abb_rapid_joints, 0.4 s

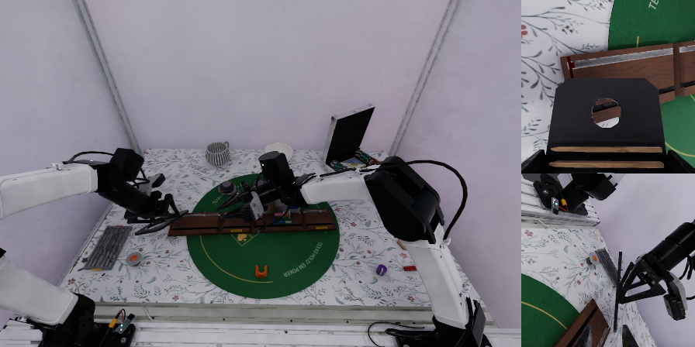R joints 48 129 91 12 -61 -80, 265 113 150, -36 91 -22, 43 37 82, 23. L joints -9 84 54 -42 19 -11, 292 298 92, 24 -37 -89, -7 -93 37, 89. Camera -167 -1 655, 76 2 -65, 2 -100 0
T_ROB_R: MoveAbsJ [47.9,129.4,91.3,12.4,-61.2,-80.4], vmax, fine, tool0;
T_ROB_R: g_MoveTo 23.2;
T_ROB_L: MoveAbsJ [-9.4,83.6,53.9,-42.3,19.3,-10.6], vmax, fine, tool0;
T_ROB_L: g_MoveTo 89.1;

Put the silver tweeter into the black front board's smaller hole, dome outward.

T_ROB_R: MoveAbsJ [51.7,134.1,95.9,16.9,-61.0,-77.6], vmax, fine, tool0;
T_ROB_R: g_MoveTo 22.0;
T_ROB_L: MoveAbsJ [-10.0,77.0,48.0,-37.6,37.4,5.2], vmax, fine, tool0;
T_ROB_L: g_MoveTo 77.1;
